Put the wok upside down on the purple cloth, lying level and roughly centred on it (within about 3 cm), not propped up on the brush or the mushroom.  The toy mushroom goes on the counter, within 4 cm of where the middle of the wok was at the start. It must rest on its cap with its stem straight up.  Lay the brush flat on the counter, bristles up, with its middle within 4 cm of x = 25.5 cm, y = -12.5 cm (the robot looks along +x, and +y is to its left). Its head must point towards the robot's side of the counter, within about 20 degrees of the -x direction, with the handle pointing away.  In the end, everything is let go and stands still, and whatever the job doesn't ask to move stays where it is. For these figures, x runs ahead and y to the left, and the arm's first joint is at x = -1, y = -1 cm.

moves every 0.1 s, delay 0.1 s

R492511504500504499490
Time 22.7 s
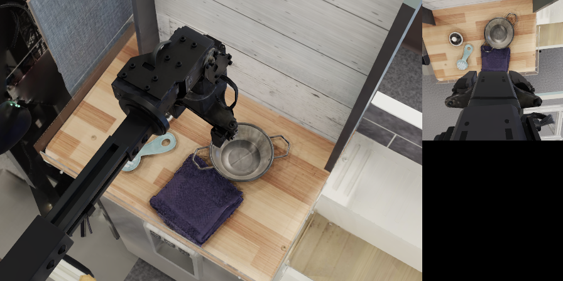C565 R495657327503600505420499560052

R484524508500508499490
R479532510500508500494
R477533510499507500500
R479531509499507499500
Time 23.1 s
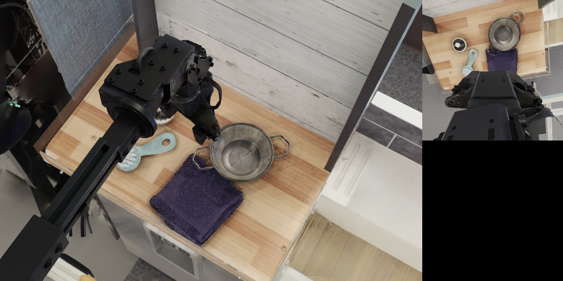C565 R489666332506599509429498570043

R480532508499507499500
R480535508498508499500
R480535508498507499500
R481535508498507499500
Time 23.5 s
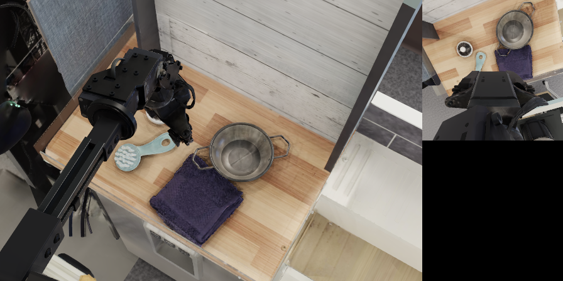C565 R483677337509599510437497578043

R482535507498507500500
R483534505497506500500
R489524502497504500500
R492521501498504500500
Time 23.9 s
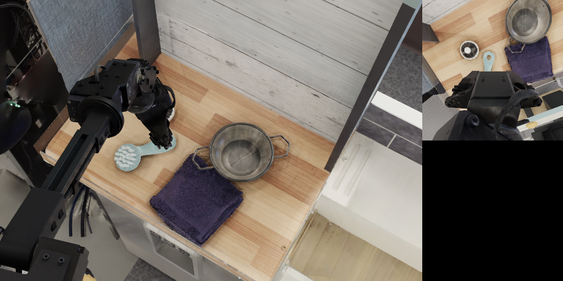C565 R477687340510599510444497583043

R494521501499505499500
R494522499497503499500
R494519499497502500500
R496515500498503500500
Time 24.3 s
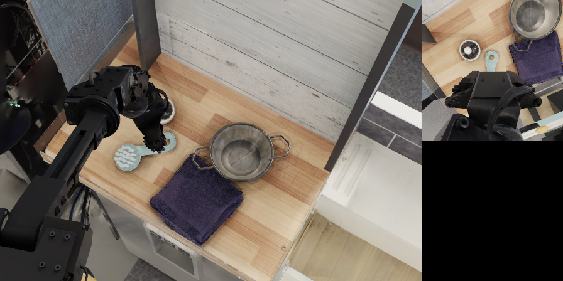C565 R476692342511599510449497586043

R496514498498503500500
R496513498
R497512499498502500500
R497513499498502500500
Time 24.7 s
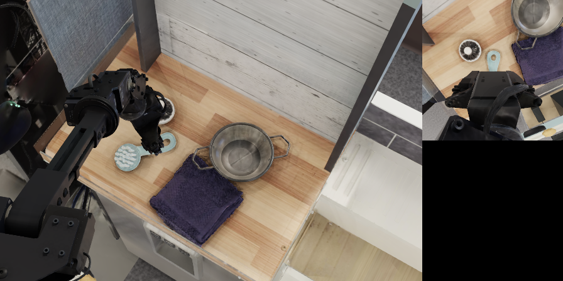C565 R475695342512599510452497587043

R497511499
R497509497
R498506497
R499505497
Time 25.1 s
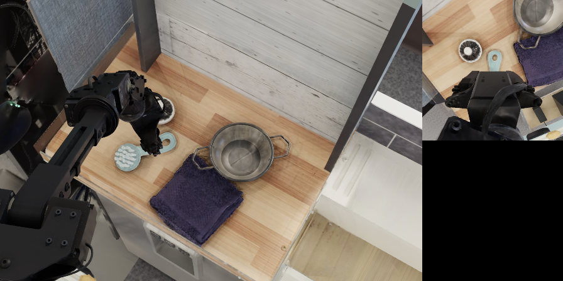C565 R475697343512599510452497588043

R499505497
R498505497
R499504497
R500503499
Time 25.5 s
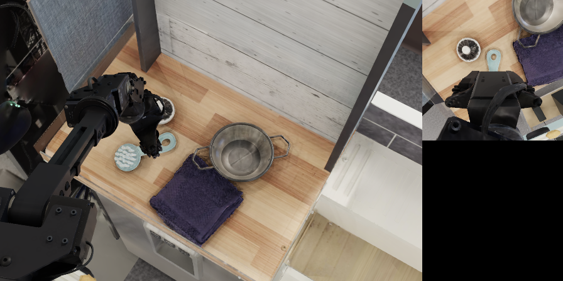C565 R474698342512599508452498588043

hold
hold
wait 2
R499508499500501499500
R498516499
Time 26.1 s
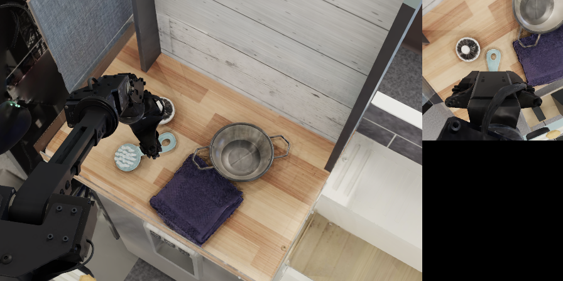C565 R475699342512599509453498588043

R498520498
R499519499
R500516499
R500514499
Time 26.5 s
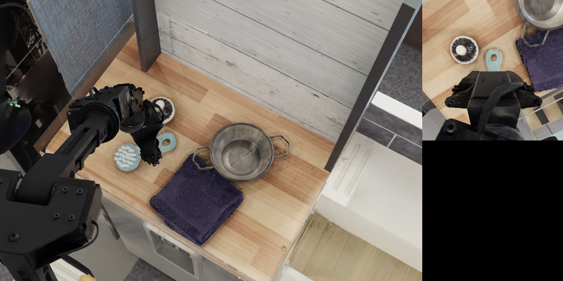C565 R474707342513599509453498588043

R501509500
R501507500
R501504500499501500492
R500501500499501500492
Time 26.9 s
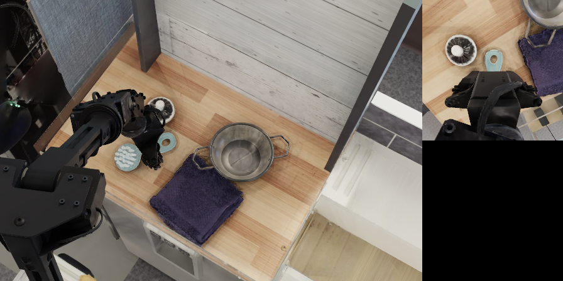C565 R474710342512599508453499588040

R501500500500501500484
R500499500501500500484
R501499500500500500484
R501499500500500500485
